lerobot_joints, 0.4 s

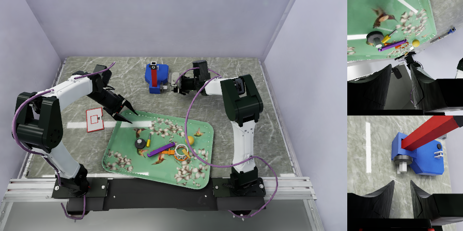R joints 16 123 74 10 -46 -64, 474 -53 63, 30 85 -43, 87 -5 50, 33. L joints -14 97 67 -54 36 -59, 261 120 127, -5 -58 -81, 71 -60 38, 37. Camera -197 -38 878, 53 -2 -85, -1 -100 1
{"right_j1.pos": 16.3, "right_j2.pos": 122.8, "right_j3.pos": 74.4, "right_j4.pos": 9.9, "right_j5.pos": -46.1, "right_j6.pos": -63.5, "right_grip.pos": 38, "left_j1.pos": -13.9, "left_j2.pos": 96.7, "left_j3.pos": 66.6, "left_j4.pos": -53.7, "left_j5.pos": 35.8, "left_j6.pos": -58.7, "left_grip.pos": 43}

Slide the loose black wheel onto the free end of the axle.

{"right_j1.pos": 16.3, "right_j2.pos": 122.8, "right_j3.pos": 74.4, "right_j4.pos": 9.9, "right_j5.pos": -46.0, "right_j6.pos": -63.5, "right_grip.pos": 38, "left_j1.pos": -17.1, "left_j2.pos": 91.0, "left_j3.pos": 50.6, "left_j4.pos": -49.9, "left_j5.pos": 31.0, "left_j6.pos": -88.8, "left_grip.pos": 43}
